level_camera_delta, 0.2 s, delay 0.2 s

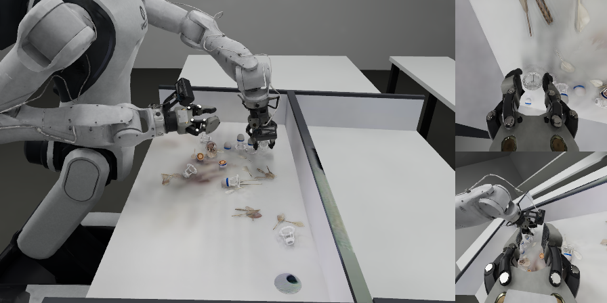R -34 436 1006, 96 0 30, 26 49 -83, 40. L 123 608 1159, 18 98 -1, -98 18 4, 40. Camera 653, 0 48 88, 100 0 0

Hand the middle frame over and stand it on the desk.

R500500500500500500500 L502467498499500499460
